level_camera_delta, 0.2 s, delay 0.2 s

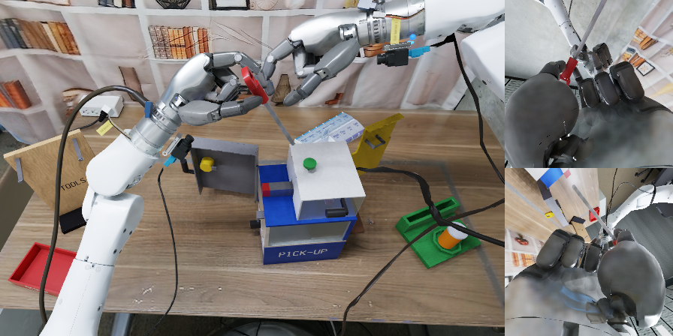R 44 315 397, -49 70 -52, 60 -16 -78, 31, tips -56 -136 238, -53 -176 237, -21 -135 138, -1 -137 134, 13 -143 127. L 12 290 372, 95 0 -31, 29 -35 89, 13, tips -60 154 215, -60 177 215, -33 154 123, -15 157 118, 1 164 112. Camera 789, 0 78 63, 100 0 0

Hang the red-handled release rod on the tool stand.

R547520521484516499502t500500500i500500500 L465521501495485501487t500500500i500500500
